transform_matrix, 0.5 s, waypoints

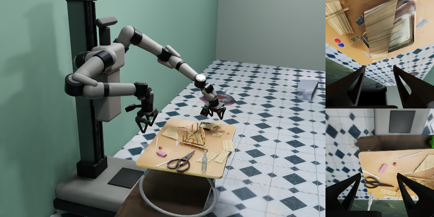R 299 -181 149, -2 0 -100, -1 100 0, 89. L 545 292 68, 15 31 -94, -90 43 0, 69. Camera 932 -1644 829, -33 88 -34, 94 35 0
right matrix: -1.000 -0.009 -0.020 0.299 -0.009 1.000 -0.002 -0.181 0.020 -0.002 -1.000 0.149; gripper: 0.089
left matrix: -0.400 -0.905 0.148 0.545 -0.850 0.426 0.309 0.292 -0.342 -0.002 -0.940 0.068; gripper: 0.069

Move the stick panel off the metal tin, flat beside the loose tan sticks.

right matrix: -1.000 -0.009 -0.020 0.301 -0.009 1.000 -0.002 -0.182 0.020 -0.002 -1.000 0.150
left matrix: -0.399 -0.905 0.146 0.549 -0.851 0.425 0.308 0.300 -0.341 -0.002 -0.940 0.046; gripper: 0.070
